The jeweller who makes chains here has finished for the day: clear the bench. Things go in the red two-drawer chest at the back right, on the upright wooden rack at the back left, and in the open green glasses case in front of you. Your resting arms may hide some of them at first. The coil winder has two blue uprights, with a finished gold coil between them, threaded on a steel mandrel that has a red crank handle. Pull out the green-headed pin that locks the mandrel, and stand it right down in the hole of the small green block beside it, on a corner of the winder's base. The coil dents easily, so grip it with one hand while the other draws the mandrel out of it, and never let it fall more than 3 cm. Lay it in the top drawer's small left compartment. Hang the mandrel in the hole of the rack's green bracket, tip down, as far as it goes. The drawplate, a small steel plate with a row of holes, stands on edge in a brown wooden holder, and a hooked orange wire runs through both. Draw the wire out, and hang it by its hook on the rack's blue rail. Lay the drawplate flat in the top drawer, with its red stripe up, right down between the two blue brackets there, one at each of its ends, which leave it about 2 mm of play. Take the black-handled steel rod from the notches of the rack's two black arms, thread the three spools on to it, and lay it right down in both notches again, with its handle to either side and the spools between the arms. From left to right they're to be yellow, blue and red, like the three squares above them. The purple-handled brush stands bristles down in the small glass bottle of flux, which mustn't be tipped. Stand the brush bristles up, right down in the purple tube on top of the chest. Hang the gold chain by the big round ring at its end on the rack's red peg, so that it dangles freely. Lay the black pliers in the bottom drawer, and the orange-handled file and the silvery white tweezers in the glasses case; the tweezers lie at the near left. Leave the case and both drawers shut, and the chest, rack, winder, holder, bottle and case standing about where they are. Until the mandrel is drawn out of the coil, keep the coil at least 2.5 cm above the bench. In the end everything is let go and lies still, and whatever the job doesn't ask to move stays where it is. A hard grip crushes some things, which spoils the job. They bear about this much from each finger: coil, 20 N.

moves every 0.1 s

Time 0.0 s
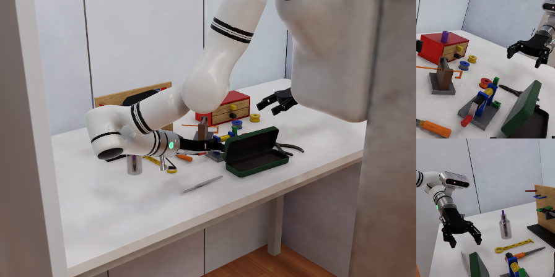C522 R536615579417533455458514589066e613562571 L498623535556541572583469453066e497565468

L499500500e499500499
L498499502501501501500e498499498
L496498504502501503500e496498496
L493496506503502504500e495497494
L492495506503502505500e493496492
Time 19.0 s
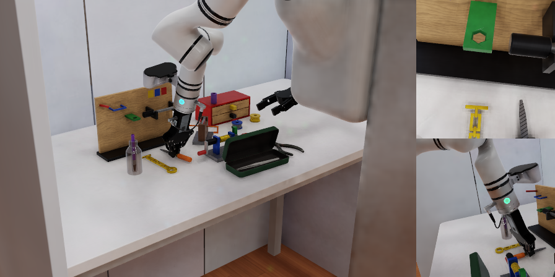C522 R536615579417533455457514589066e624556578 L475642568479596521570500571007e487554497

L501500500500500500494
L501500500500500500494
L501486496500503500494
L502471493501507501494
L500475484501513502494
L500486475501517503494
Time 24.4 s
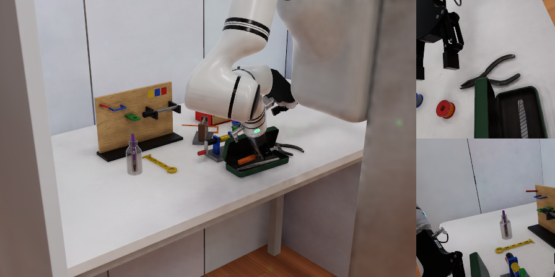C522 R536615579417533455457514589066e624556578 L530634549518575564548550428007e505561445

L501505503
L500504503
L500504503
L500504504e507503502
L501502504e508503502
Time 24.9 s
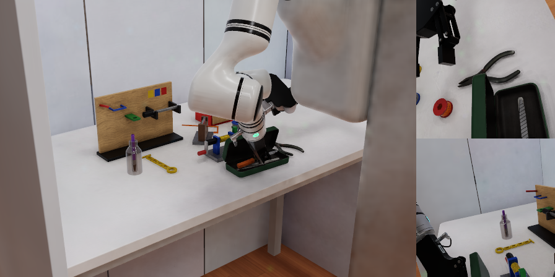C522 R536615579417533455457514589066e624556578 L530636550518575564547550428007e506562446

L502500502
hold
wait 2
L500500500500500500514
L500500500500501501508
L500500500500501500505
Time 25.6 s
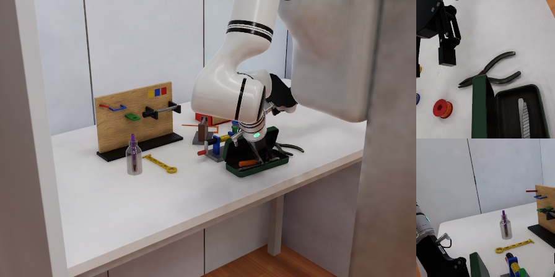C522 R536615579417533455457514589066e624556578 L530636551518575564548550428016e507562446

hold
hold
hold
hold
L499490494
L498479489
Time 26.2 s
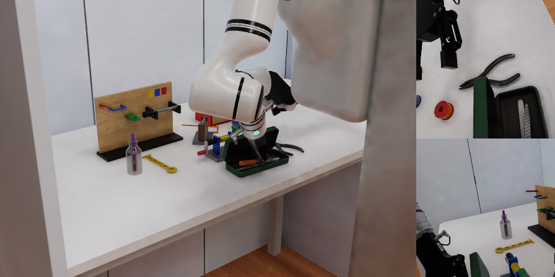C522 R536615579417533455457514589066e624556578 L530633550519575564547550427015e505562446

L492473486496499498500
L486474485491499496500e481495502
L485474490488500493500
L488476494486501491500
L485476501485502491485
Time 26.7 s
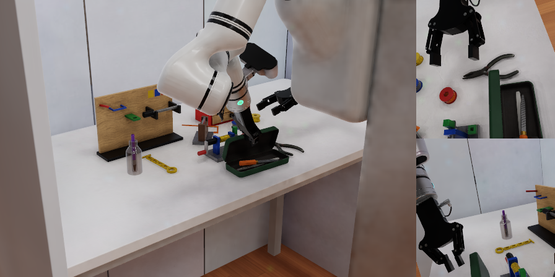C522 R536615579417533455457514589066e624556578 L523621545526583549554529421010e493559452

L483476505485502491486
L480485517492501495494
L481494526
L483499526
L490509518
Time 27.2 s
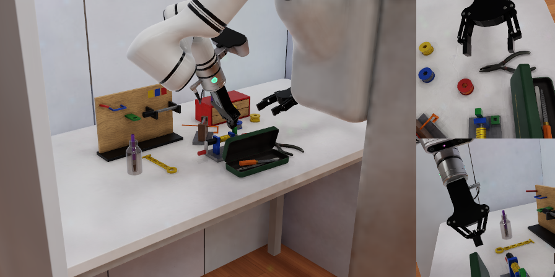C522 R536615579417533455457514589066e624556578 L513617554531586540554518418000e480555468

L498520509
L502516502
L506509495
L509508490
L510507487
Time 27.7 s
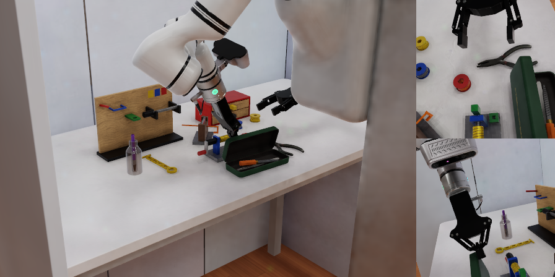C522 R536615579417533455457514589066e624556578 L514623553532586540554518418000e482556467

L509503489
L508502490
L505501494
L504502496
L504502496
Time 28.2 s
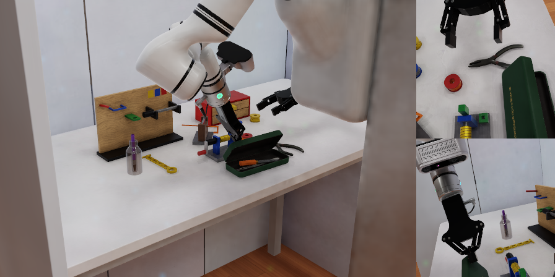C522 R536615579417533455457514589066e624556578 L516624549532586540554518418000e484557464

L505503495
L505502495
L505502495
L505502496
L503501497
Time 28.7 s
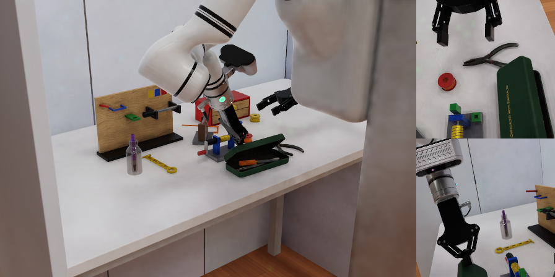C522 R536615579417533455457514589066e624556578 L517626547532586540554518418000e485558462

L503500498
L502500499
hold
hold
hold
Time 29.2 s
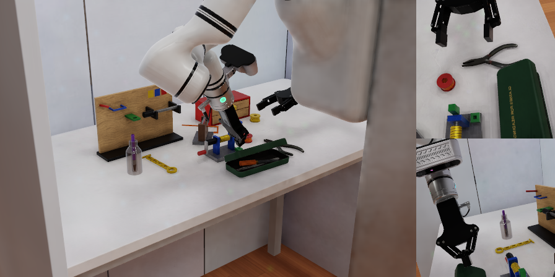C522 R536615579417533455457514589066e624556578 L518626547532586540554518418000e486558461

hold
hold
hold
hold
hold
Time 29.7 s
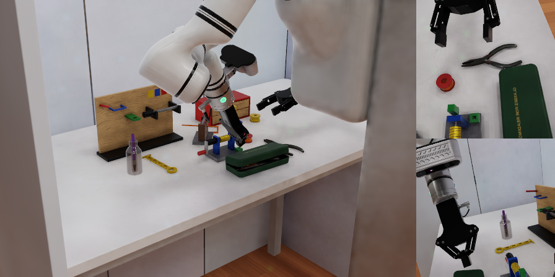C522 R536615579417533455457514589066e624556578 L518626547532586540554518418000e486558461

hold
hold
hold
hold
hold
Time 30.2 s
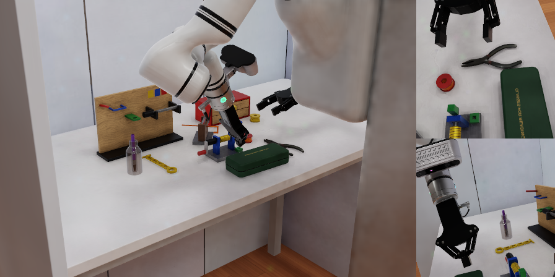C522 R536615579417533455457514589066e624556578 L518626547532586540554518418000e485558462

R501504511501506493477 L496488509500503503518
R503509523501511487477 L492476517500506506518
R505507518502508492484 L493480516501505505514
R505509517502507492500 L491494519501507507500
R504510521502510489500 L487502527500511510500
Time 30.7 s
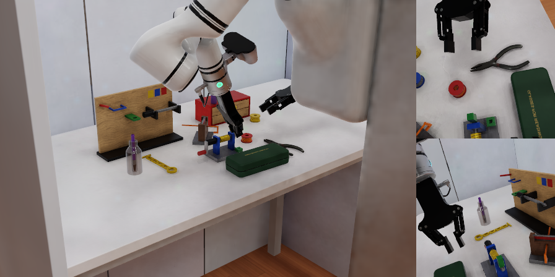C522 R536618588418547467474519594043e632555576 L514620554527589537544523413017e481555472

R504507519503508491500 L490500525500509509500
R505508518502508491500 L492499525500509509500
R504509522502511489500 L489501529500511511500
R503507518503508492500 L491499525501509508500
R504507518503509492500 L492499526501509508500
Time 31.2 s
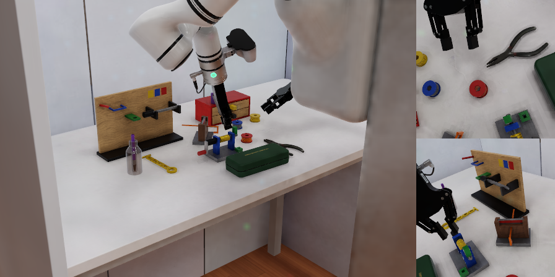C522 R538621597422561482493520598043e637552577 L509621567519592534524529407017e478550489

R505510522502512489500 L488501530500511511500
R503506519503508493500 L492499526500509508500
R503506520504508493500 L493499525500509508500
R503508522503513490500 L489501530500511511500
R502504518504508493500 L492498526501509508500
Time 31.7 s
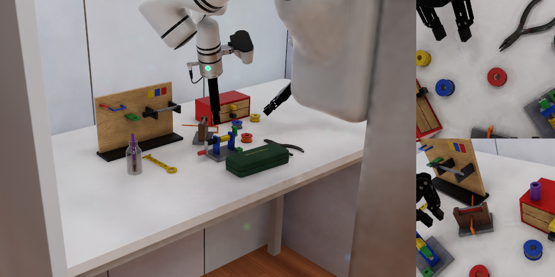C522 R540626607431573499516517597043e639548580 L504622580509595531502531405017e481544504

R502504520505508494500 L493498526501509508500
R503508522503512492500 L489501528500511510500
R501505517504507494500 L493499526501509508500
R501504517504508494500 L500498512501503503500
R502506517503510493500 L502499503
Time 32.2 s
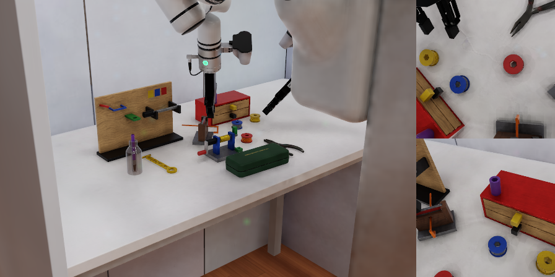C522 R542629617442580514536510593043e637547583 L500622590502595532487532406017e485539513

R500506515504508494500
R499503509502504497500
R499502506502504498500
R500503509501505497500
R499503507501504497500
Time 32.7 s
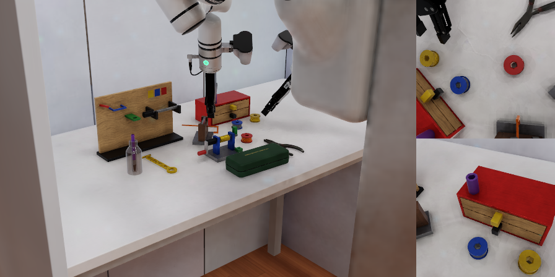C522 R542631622449583522546504589043e632550582 L501622590502595532487532406017e485539513

R499501507501504498500 Le498495502
R500502505501503498500 Le498495502
R500502505501503498500 L498499501
R500502505501504498500
R499501505501503499500
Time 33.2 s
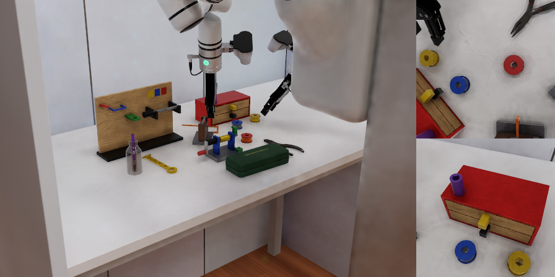C522 R543632625454584527552501586043e629552582 L501622590502595531487531406017e484538513

R499501503501502499500
hold
hold
hold
hold
L509511502
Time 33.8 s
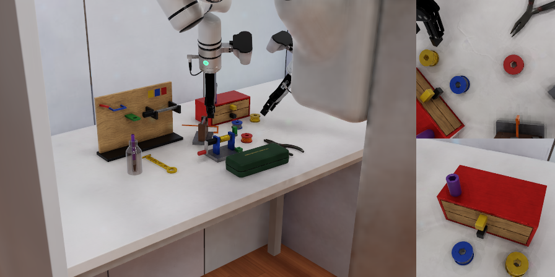C522 R543632626455585528553500585043e628552582 L501622590502595532487532406017e485538513

L518521505
L518525506
L512523507
L505516505
L505509503
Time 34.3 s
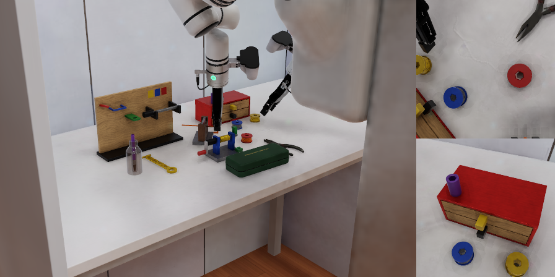C522 R543632626455585528553500585043e628552582 L505632592501595531487531406017e491541516

L503505502500501500489e502495505
L502504501500501500489e501494505
L500501502500500500487
L499500501500500500495
hold
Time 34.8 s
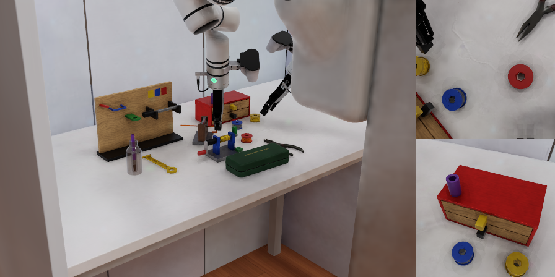C522 R543632626455585528553500585043e628552582 L505634593501595531487531406004e492540517

hold
hold
L513500499
L524500497
L531501496
L530501496
